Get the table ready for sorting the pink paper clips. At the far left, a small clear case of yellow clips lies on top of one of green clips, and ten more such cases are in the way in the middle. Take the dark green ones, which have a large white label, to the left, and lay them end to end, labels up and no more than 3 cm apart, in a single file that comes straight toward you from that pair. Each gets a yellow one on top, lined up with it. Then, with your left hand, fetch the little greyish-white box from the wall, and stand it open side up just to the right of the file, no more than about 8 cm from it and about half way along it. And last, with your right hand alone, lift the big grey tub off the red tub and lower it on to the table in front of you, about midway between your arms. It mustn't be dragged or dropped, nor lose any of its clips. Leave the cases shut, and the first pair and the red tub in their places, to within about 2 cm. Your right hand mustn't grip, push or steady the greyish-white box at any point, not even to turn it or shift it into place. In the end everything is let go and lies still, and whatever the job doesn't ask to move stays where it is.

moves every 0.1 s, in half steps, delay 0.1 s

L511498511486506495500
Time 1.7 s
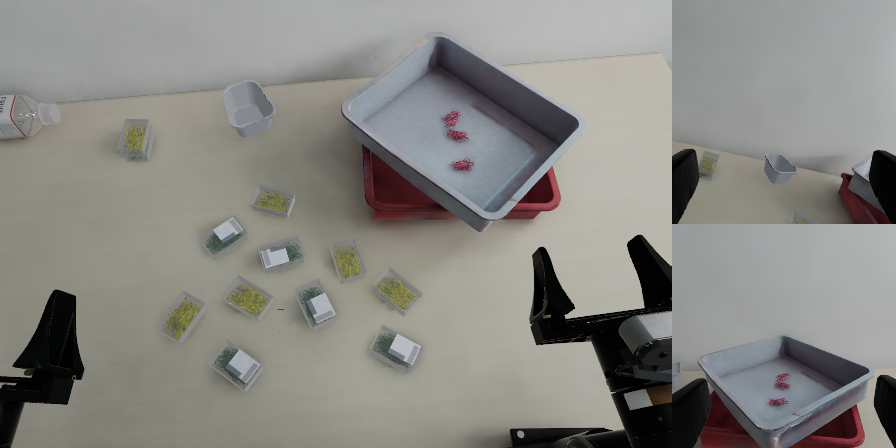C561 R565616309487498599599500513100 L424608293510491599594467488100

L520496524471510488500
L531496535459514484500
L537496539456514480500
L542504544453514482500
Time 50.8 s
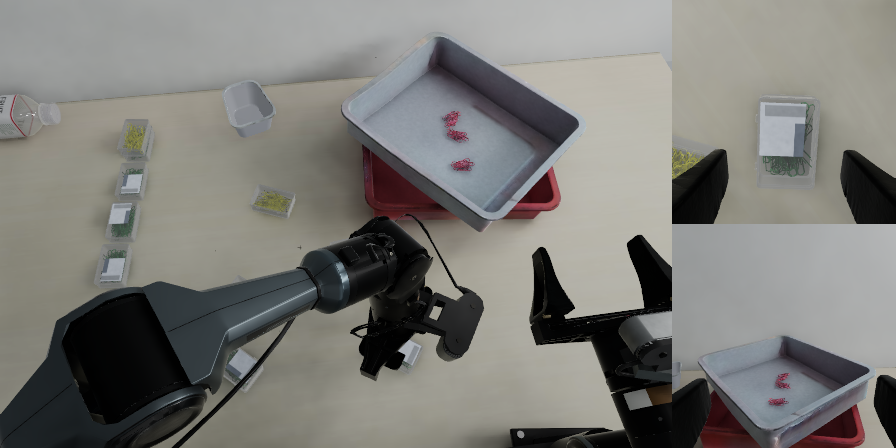C561 R565616309487498599599501513100 L525669298512599491451498413066

hold
hold
hold
hold
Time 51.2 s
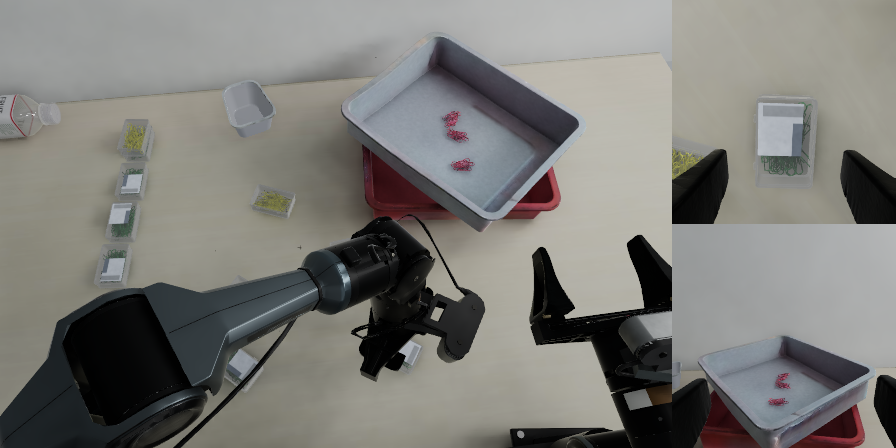C561 R565616309487498599599501513100 L525669298512599491451498413066

L500522500500502500500
L498544498500506500500
L498558498
L498564498
L502548498
L504532498
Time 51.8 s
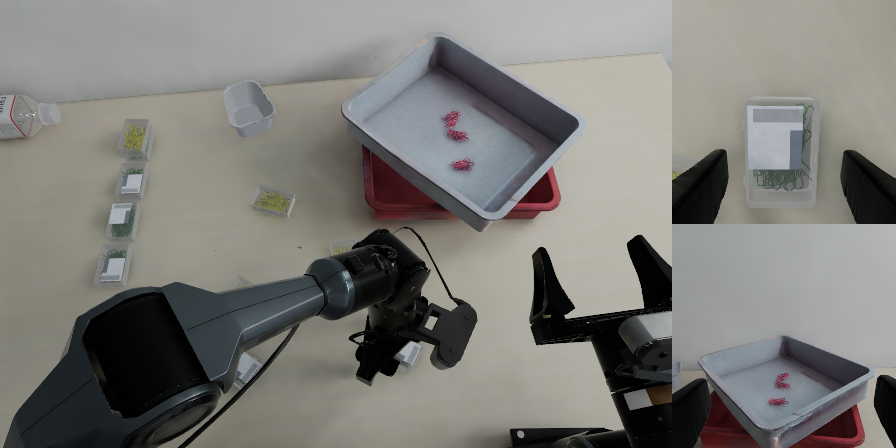C561 R565616309487498599599501513100 L524678298510599490449497414066

L504518498498500496495
L502512496498500498495
L502510496498500498491
L500508496498500498494
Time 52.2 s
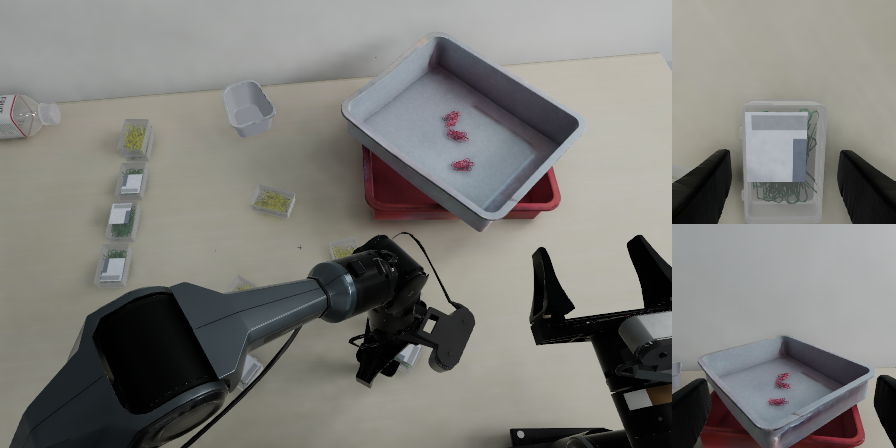C561 R565616309487498599599501513100 L524679298510599490449497414059

L502506498
L502506498
L502504498
L500504500
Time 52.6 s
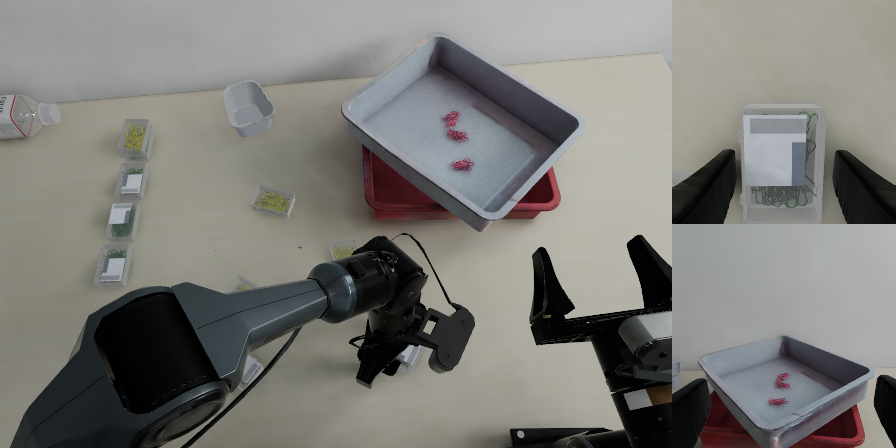C561 R565616309487498599599501513100 L524680298511599490449497414056

L498502500500500500460
L498502500500500500460
L498500502500500500460
L498500502500500500460
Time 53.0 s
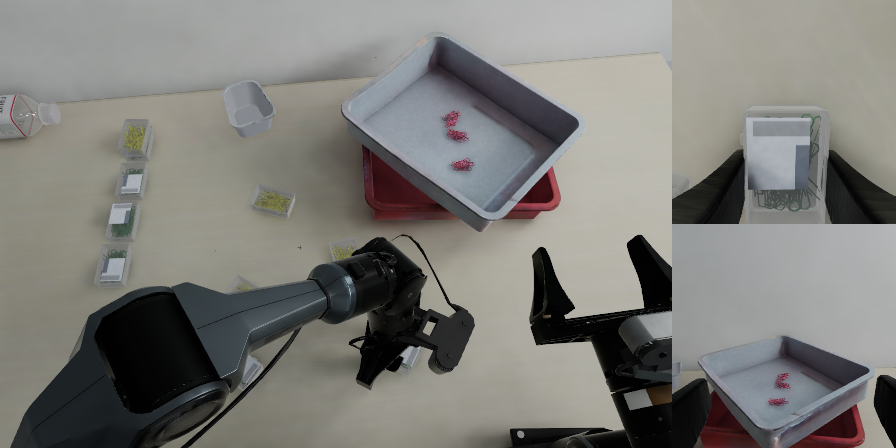C561 R565616309487498599599501513100 L524680297511599490448497414042

L498500502500500500460
L500500500500500500460
L500482500
L500462500
L488438501
L478414504
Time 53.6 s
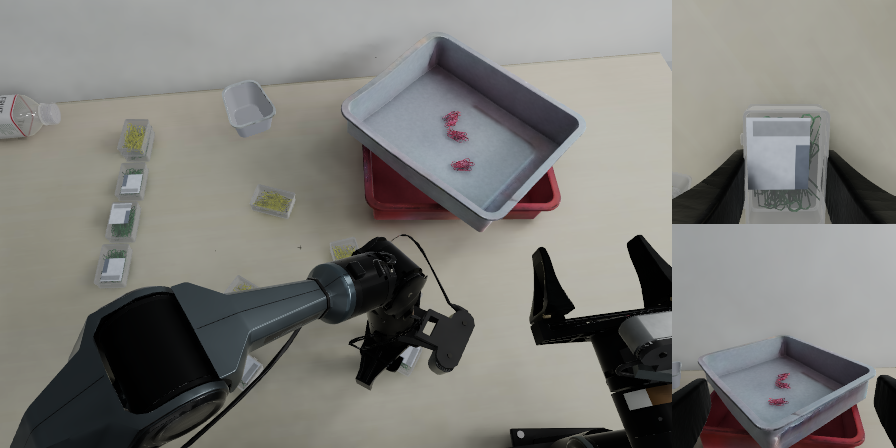C561 R565616309487498599599501513100 L524678297511599489448496415042

L483426507
L487454507
L492480503
L494486501
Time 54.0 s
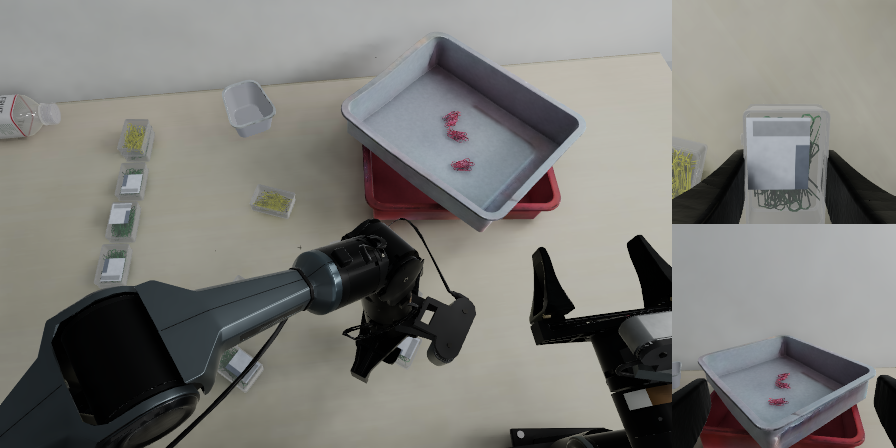C561 R565616309487498599599501513100 L523670298512599490449497414042

L496486504
L496488504
L498492504
L500494504
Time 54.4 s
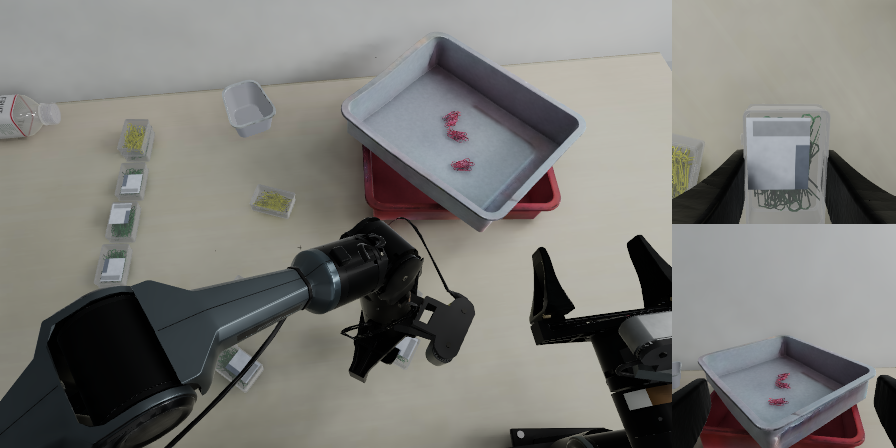C561 R565616309487498599599501513100 L522669297511599489448497414042

L502496502
hold
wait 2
L480498504500496500490
L455500506500492500490
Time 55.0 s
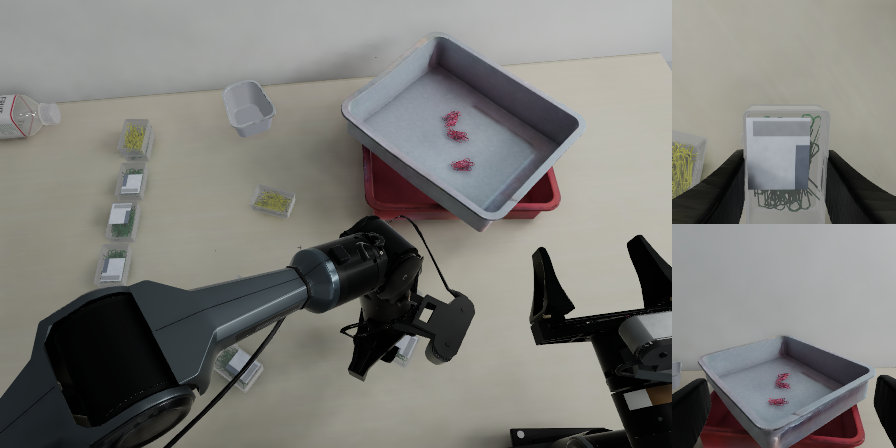C561 R565616309487498599599501513100 L521669298512599490448497414042

L431502508500478500490
L421506511502466500490
L425506512502456498490
L429504512502450498490
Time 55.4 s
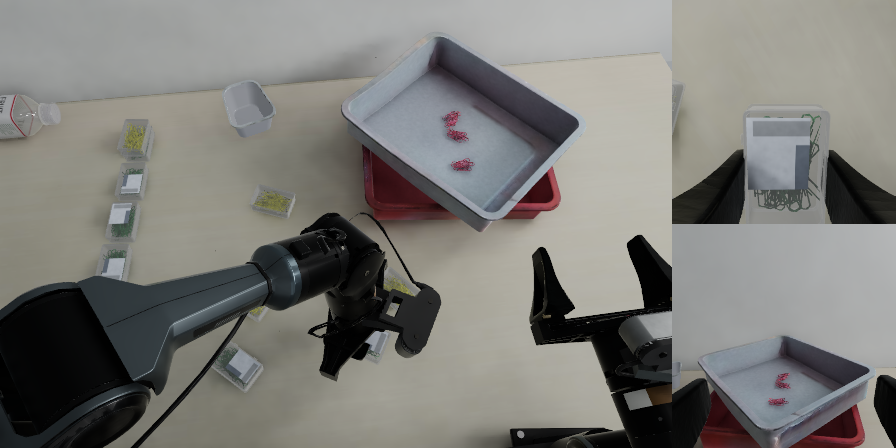C561 R565616309487498599599501513100 L509668299511599491462496408042

L431504512502446498490
L431506512502446498490
L429506512502446498490
L429506514502446498490
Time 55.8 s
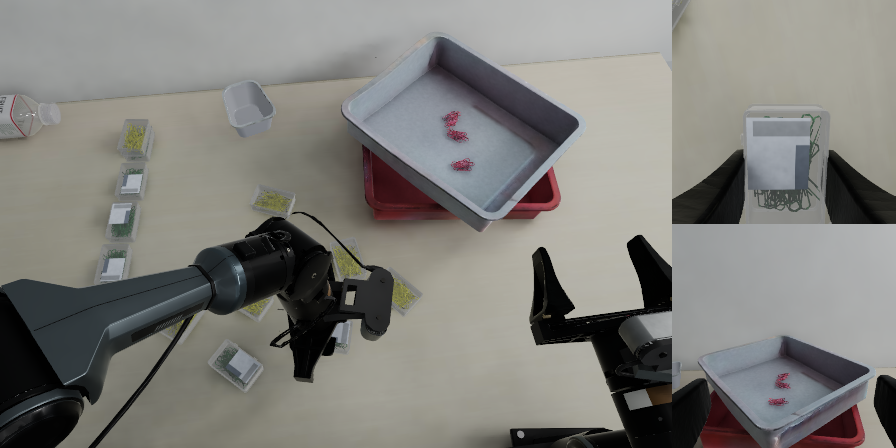C561 R565616309487498599599501513100 L496668301513599496490497401042

L429506514502446498490
L429506512502446498490
L429506512502448498490
L429506512500448500490
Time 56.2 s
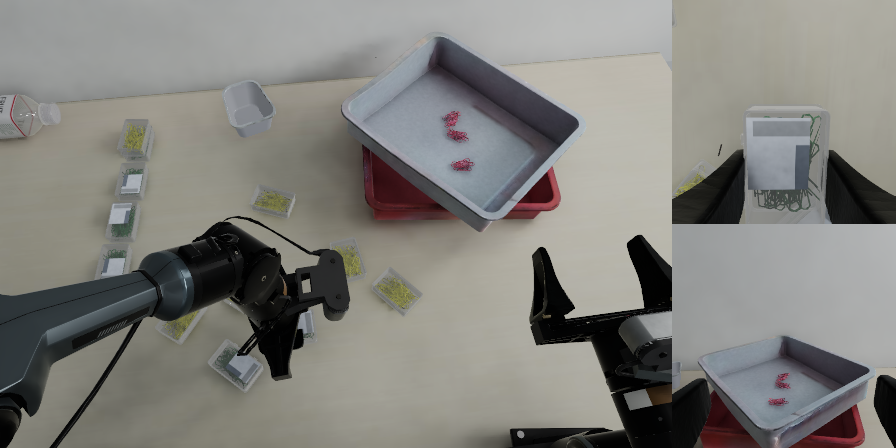C561 R565616309487498599599501513100 L484668304514599500519498402042

L429506512500448500490
L427506512502446500490
L427504512502446500490
L427504512502446498490
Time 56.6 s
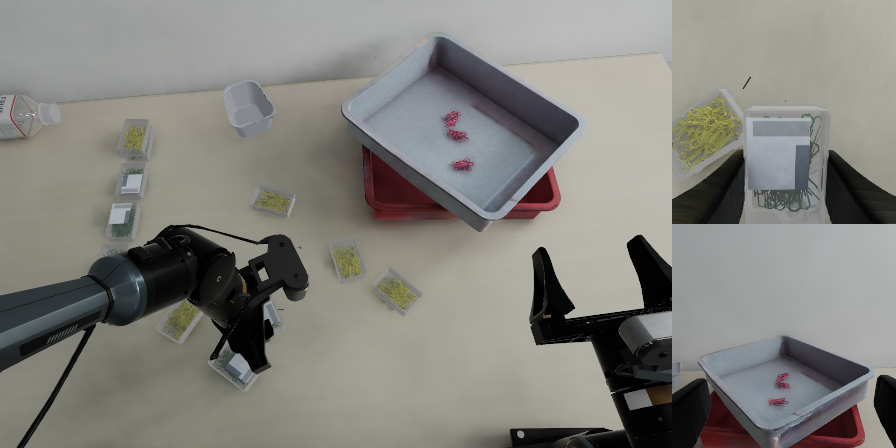C561 R565616309487498599599501513100 L471667306513599504547498412042

L427506510502448498490
L427506510502448500490
L427506510502448500490
L427506510502448500490
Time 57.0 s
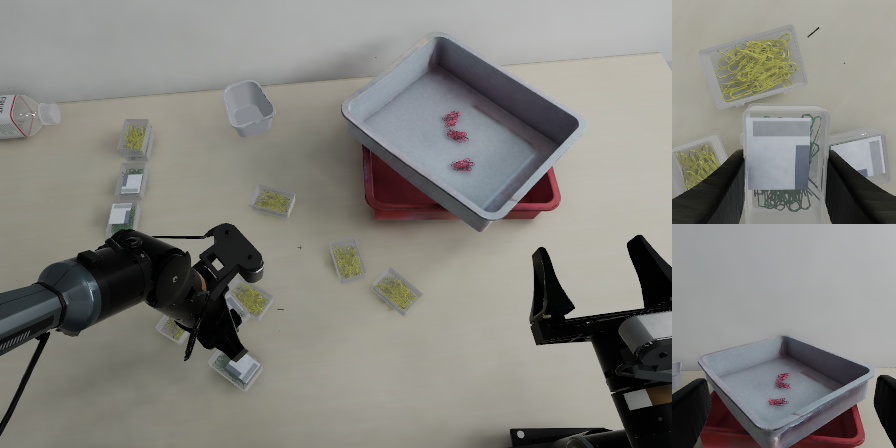C561 R565616309487498599599501513100 L458667308511599508571498429042

L427506510502448500490
L427506510502448500490
L427506510502448500490
L425506510502448500490
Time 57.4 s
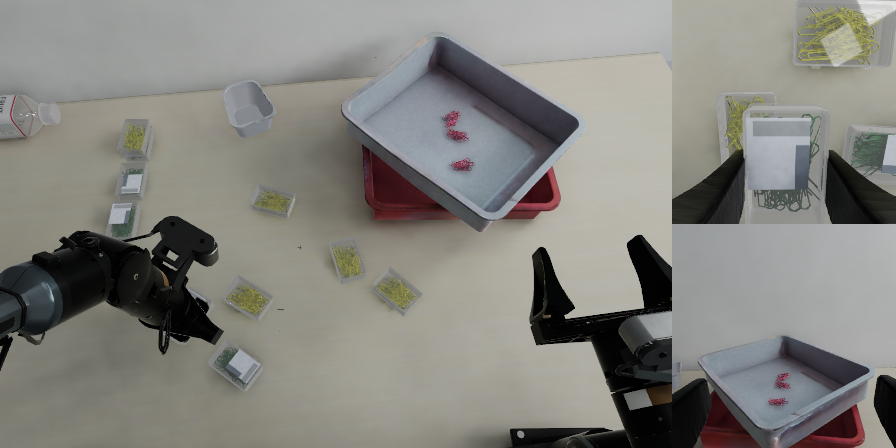C561 R565616309487498599599501513100 L446667310507599511588499453042

L427506510502448500490
L427506510502448498490
L425506510502448498490
L421506509502450500490
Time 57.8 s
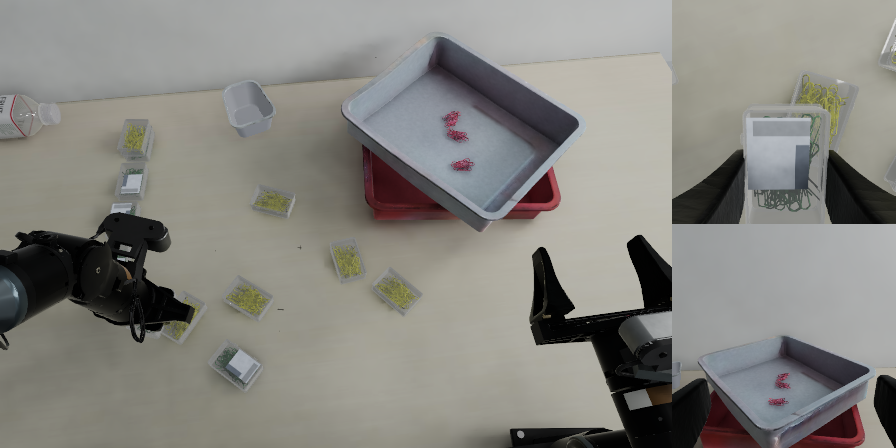C561 R565616309487498599599501513100 L432667311504599513598499481042

L419510509502460500490
L419514509502470500490
L443514505500484500490
L457528504500494500490
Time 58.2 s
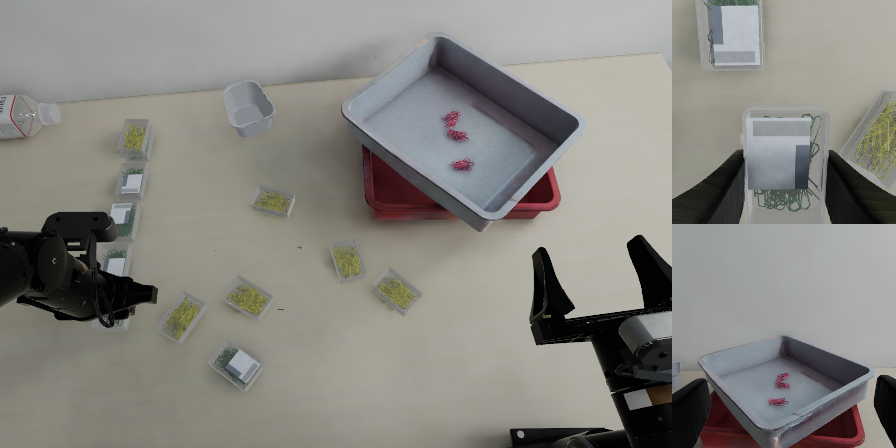C561 R565616309487498599599501513100 L419668312501599515600499501042

L468538503
L472542504
L478538502
L488538499
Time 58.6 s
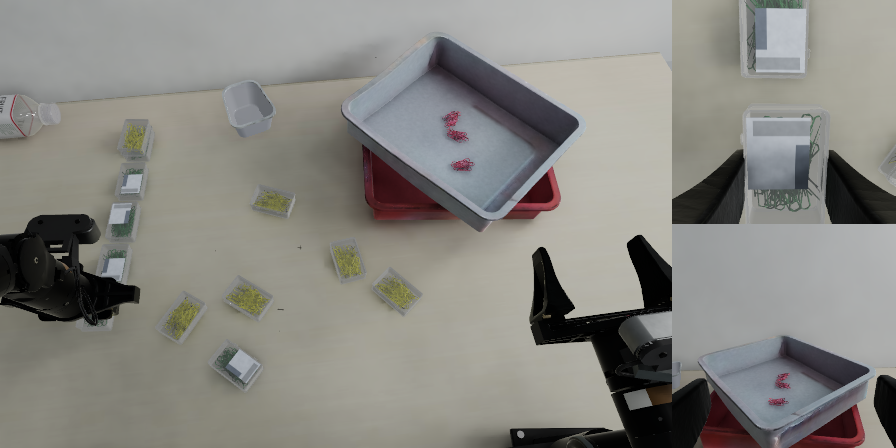C561 R565616309487498599599501513100 L413672313500599515600500501042

L496536498
L502534496
L502532496
L502532496
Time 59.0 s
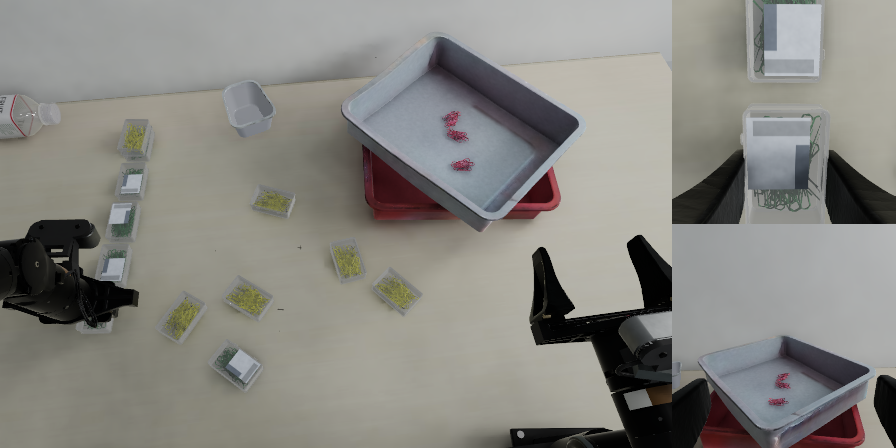C561 R565616309487498599599501513100 L413675314500599515600500500042

L502532496
L502530494
L502524494498498498522
L502518494498498498522
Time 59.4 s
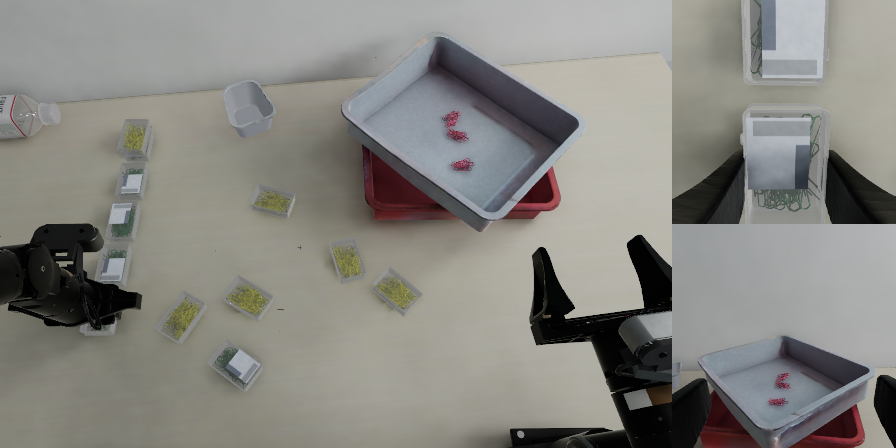C561 R565616309487498599599501513100 L413678314500599515600500500043

L502514494498498498519
L502514494
L502514494
L502512494
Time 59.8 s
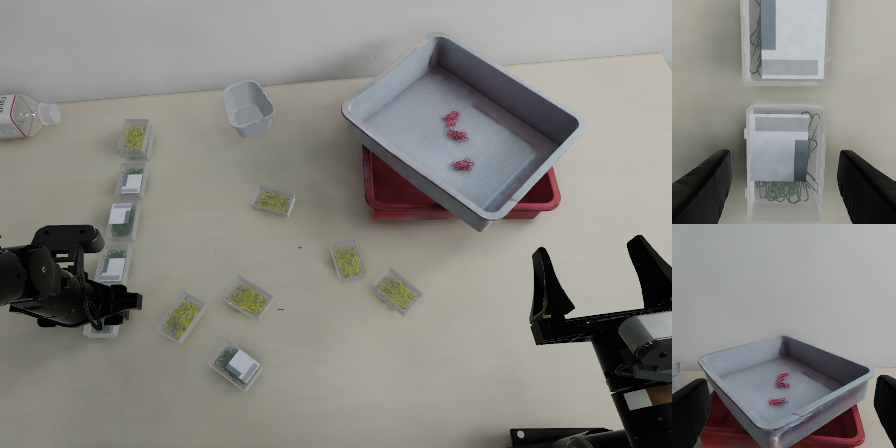C561 R565616309487498599599501513100 L413679314501599515600499501062

L500506496
hold
hold
hold
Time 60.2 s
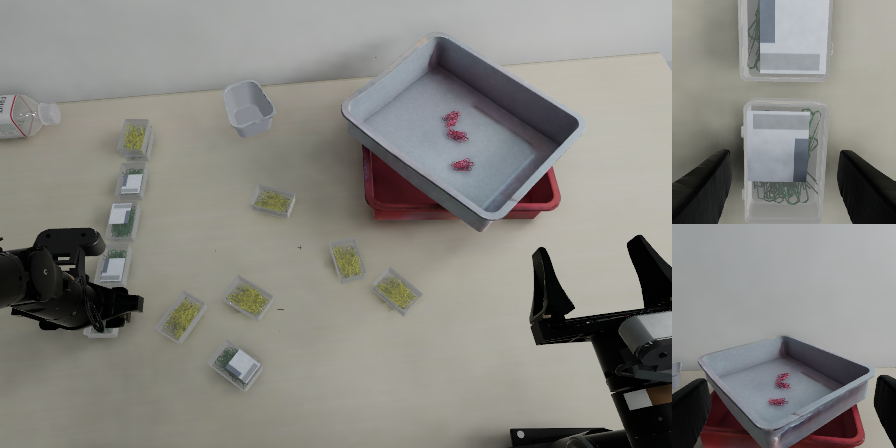C561 R565616309487498599599501513100 L413680313501599514600499501062

hold
L500478500
L500454500
L521440492500494500500
L541434485500488500500
L564452479500474502500
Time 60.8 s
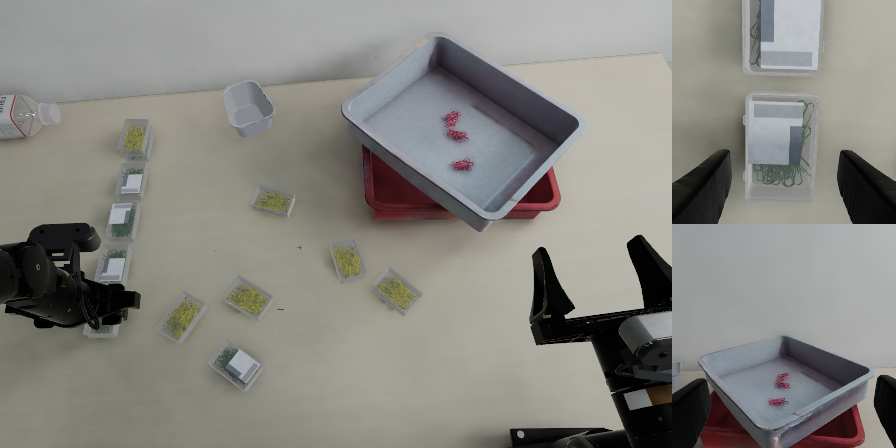C561 R565616309487498599599501513100 L415673312502599514600498505062

L574466476500464502500
L577482470500454502500
L577488466500452502500
L575492466500450502500
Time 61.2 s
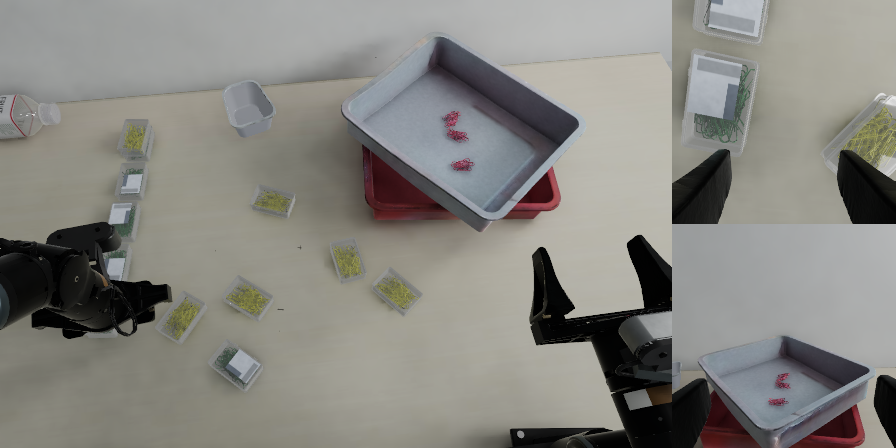C561 R565616309487498599599501513100 L428670308498599514597498526062

L575492466500450504500
L575492466500448504500
L575492468502448504500
L577492472502450502500
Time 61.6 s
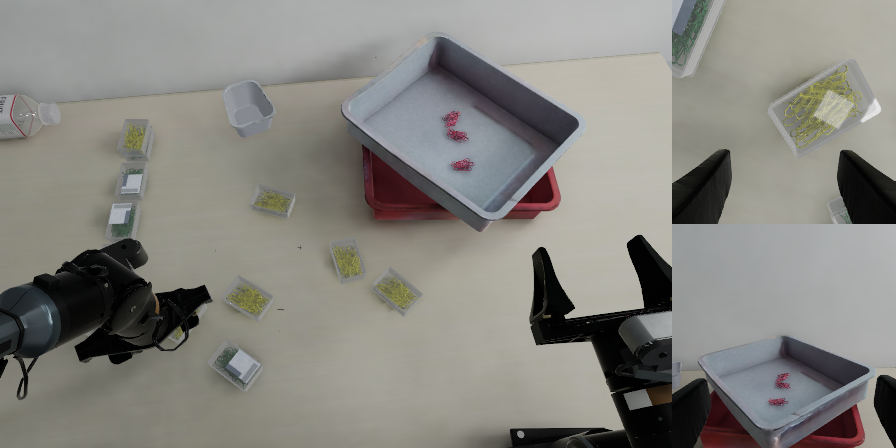C561 R565616309487498599599501513100 L441669301494599513586499552062

L574494474502452504500
L550494482500466504500
L541494485500470504500
L537494485500474504500
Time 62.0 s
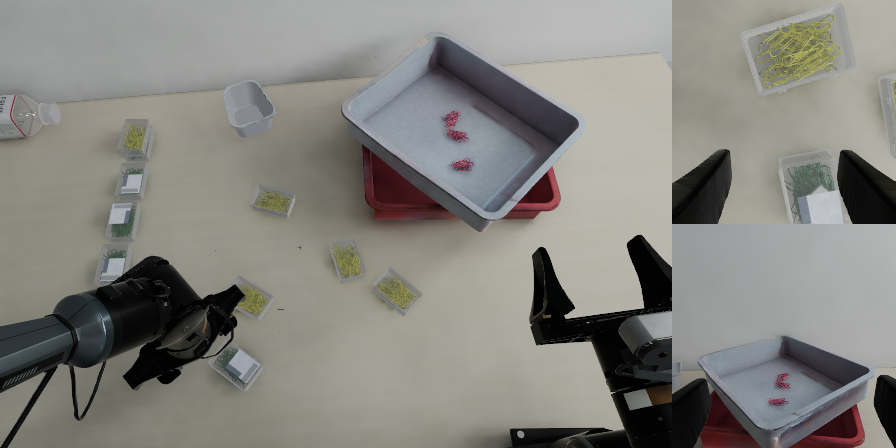C561 R565616309487498599599501513100 L451669297491599511572499569062

L541496485500474504500
L535496487500478504500
L527496488500484504500
L523494490500488502500
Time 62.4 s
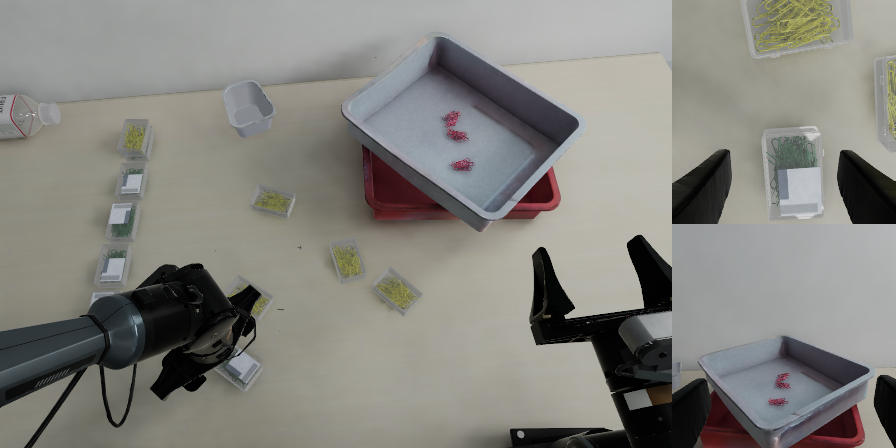C561 R565616309487498599599501513100 L457669295489599510564499577062

L519494490500492502500
L519496490500494502500
L517496491500494504500
L517496491500494504500
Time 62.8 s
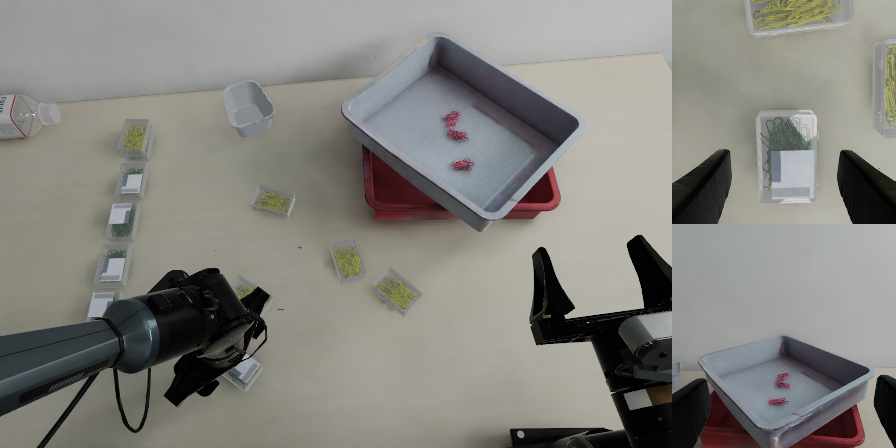C561 R565616309487498599599501513100 L460669294489599510561499579062

L515494493
L508494495
L504494496
L500496496
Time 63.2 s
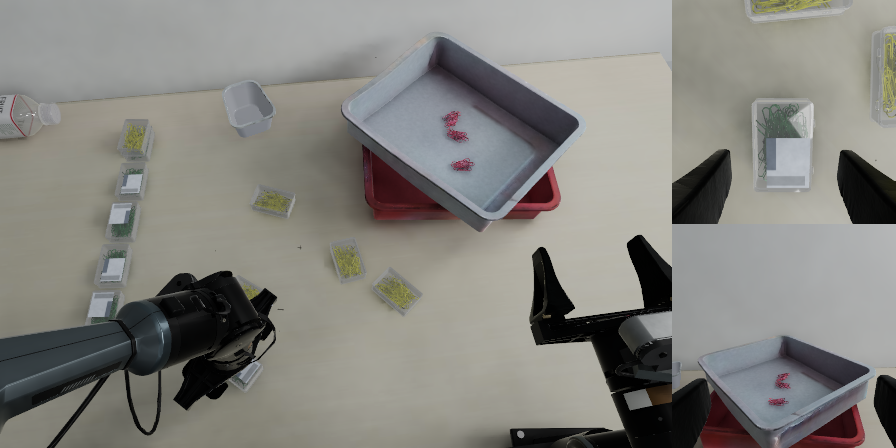C561 R565616309487498599599501513100 L462669293488599510560499580062

L500496496
L500496498
hold
hold
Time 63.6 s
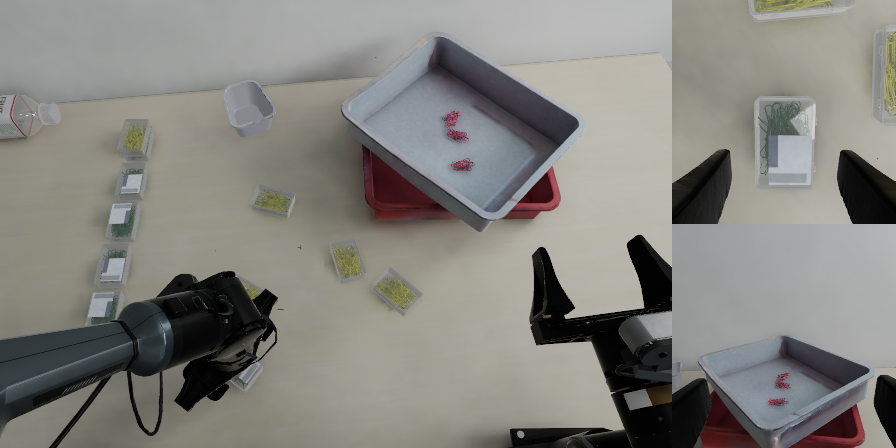C561 R565616309487498599599501513100 L462669293487599509559500581062

hold
hold
L500524500
L500546500
L502558500
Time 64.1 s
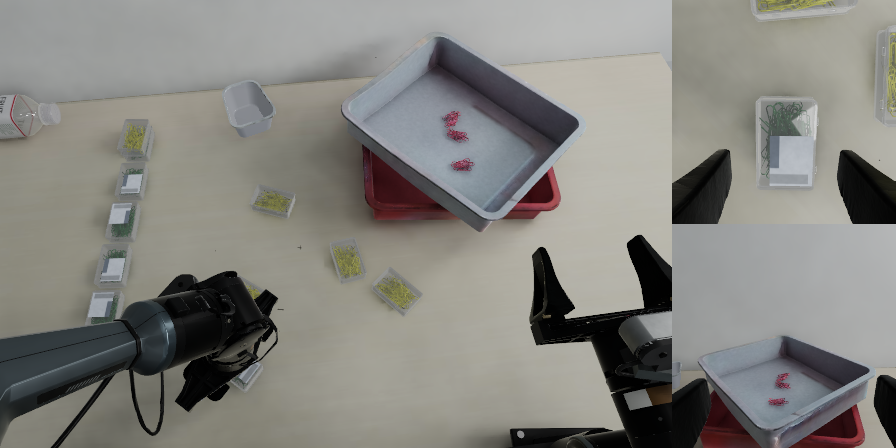C561 R565616309487498599599501513100 L462671292486599508558502581062

L502558502
L502542502
L500528502
L498516502
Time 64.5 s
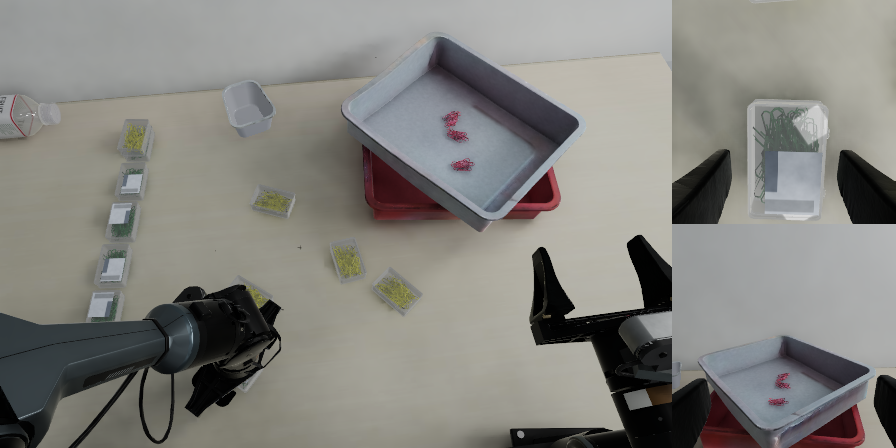C561 R565616309487498599599501513100 L462679292487599508558501582062

L498510502
L498506500502504498493
L498504500500502498493
L498504500
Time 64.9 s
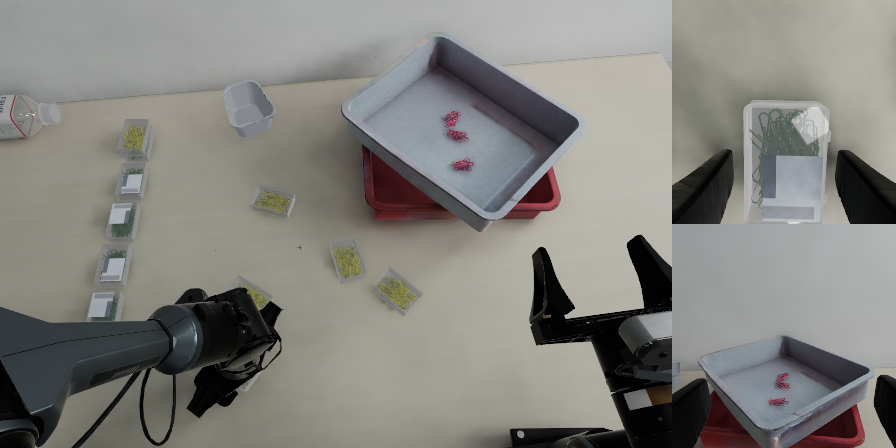C561 R565616309487498599599501513100 L462680292487599509558501581056

L498504502
L498502502
hold
L498500500500502500460
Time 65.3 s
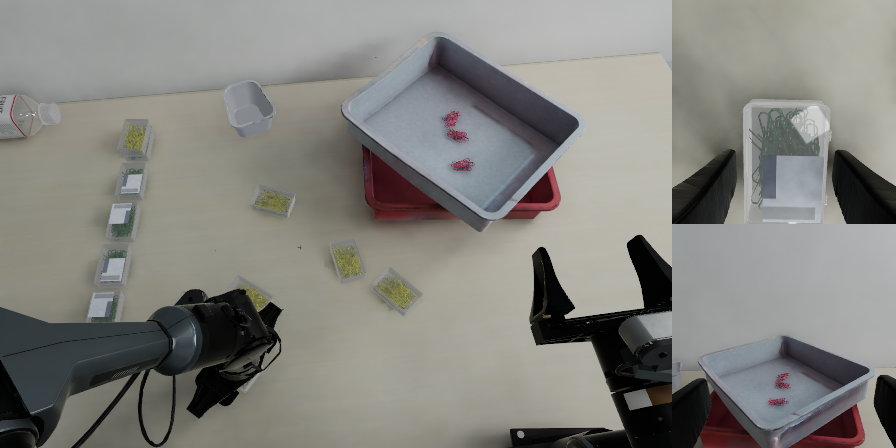C561 R565616309487498599599501513100 L462680292488599509559500581056

L498500500500502500460
L498500502500500500460
L498500502500500500460
L498500502500500500460
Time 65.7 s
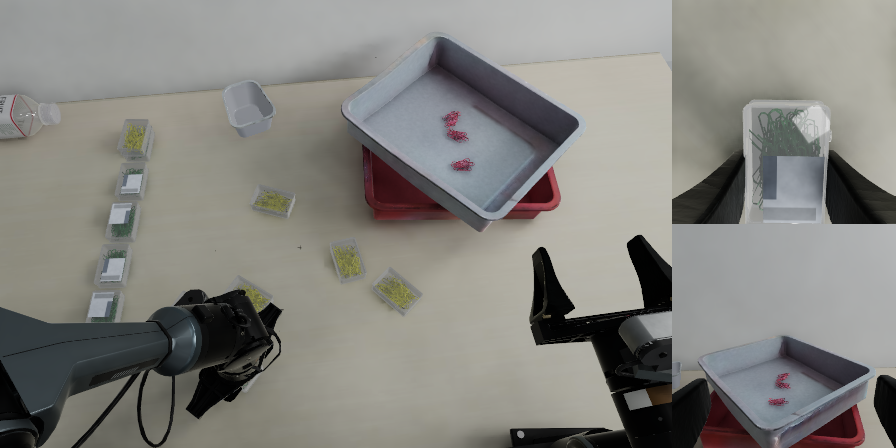C561 R565616309487498599599501513100 L462680292488599509559500581042

L498480500
L500462500
L488436499
L478420500
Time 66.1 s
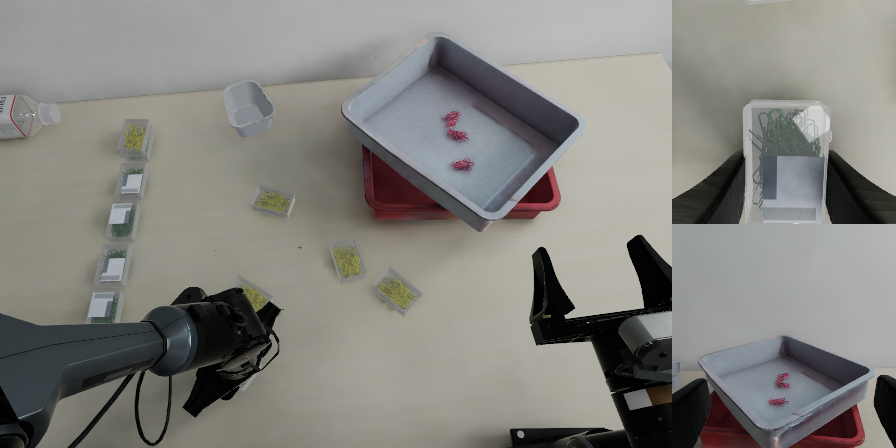C561 R565616309487498599599501513100 L461676292487599509560500580042

L482438500
L492464499
L502484498
L506488501
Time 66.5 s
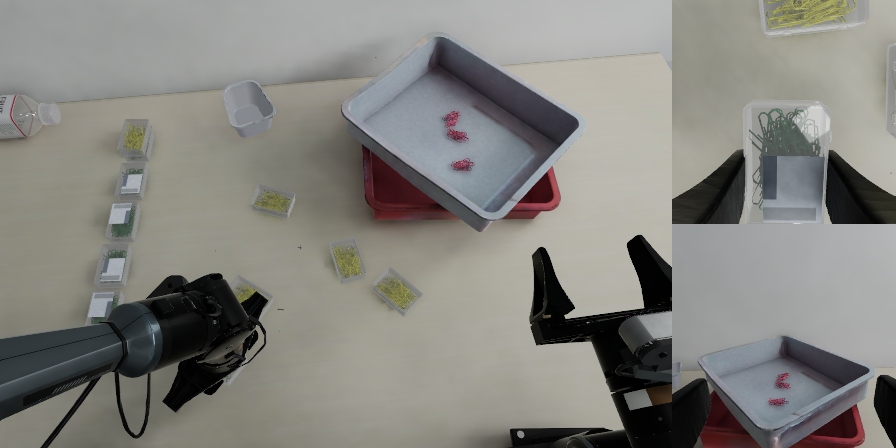C561 R565616309487498599599501513100 L458670292487599509560501580042

L506488501
L506488501
L506490501
L504494500
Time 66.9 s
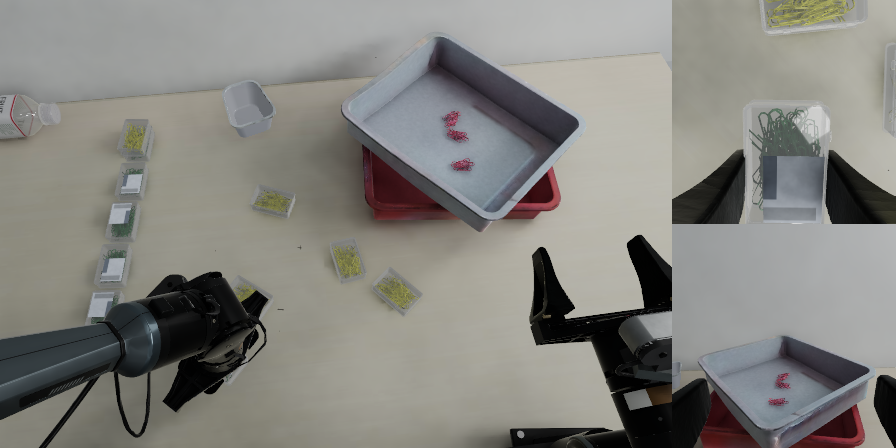C561 R565616309487498599599501513100 L459669292487599509560501580042

hold
hold
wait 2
L478500500502508500490
L456500498502518500490
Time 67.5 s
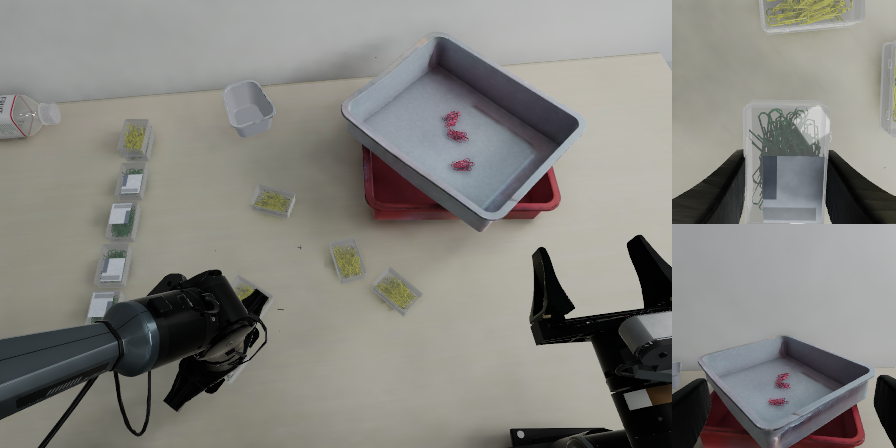C561 R565616309487498599599501513100 L459668292488599509560500580042

L436504497500532500490
L430506498500546500490
L428506502502554500490
L430504502502556500490
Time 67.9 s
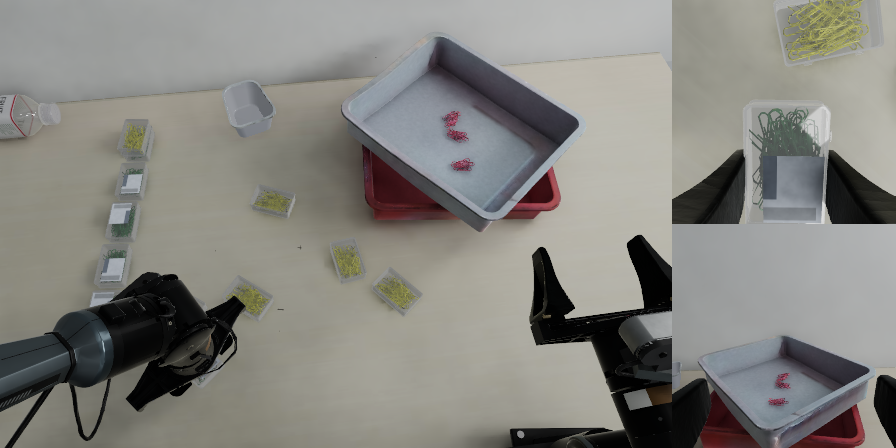C561 R565616309487498599599501513100 L448668292490599510573500568042

L430504502504558500490
L430504502502558500490
L430504502504558500490
L432504502502558500490
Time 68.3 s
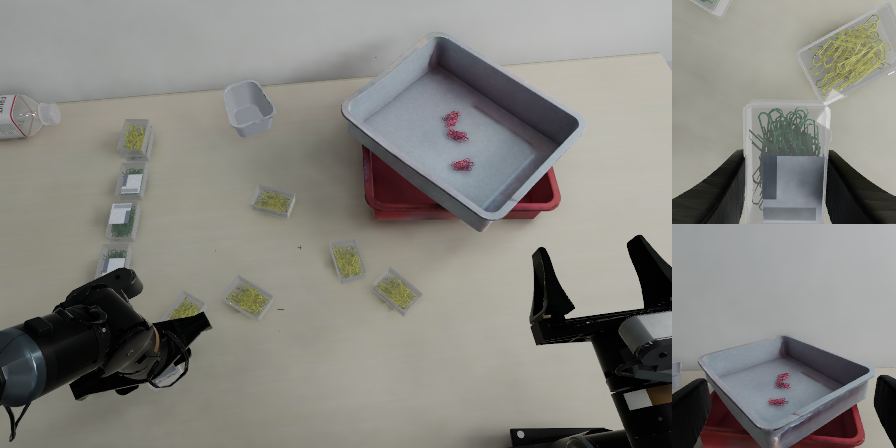C561 R565616309487498599599501513100 L436668293493599512590501543042

L432504500502556500490
L434504498502556498490
L432508498502552498490
L430512498502548498490
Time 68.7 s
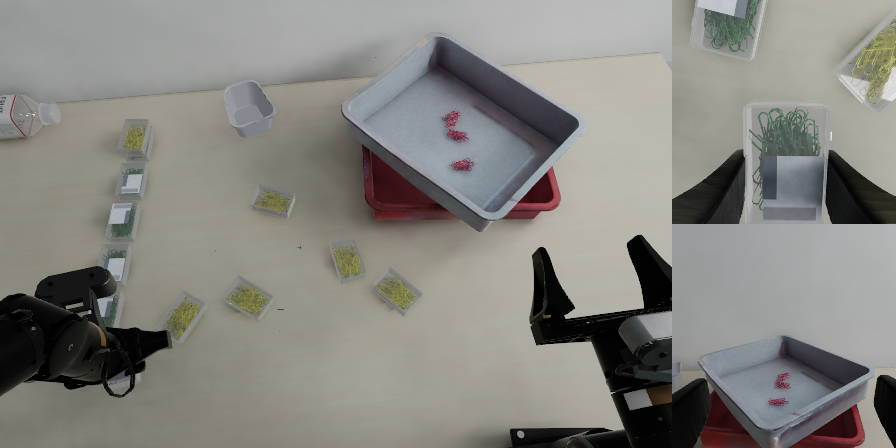C561 R565616309487498599599501513100 L424668293498599513599500516042

L454512500502532500490
L464522501504518500490
L470530501504506500490
L468536501
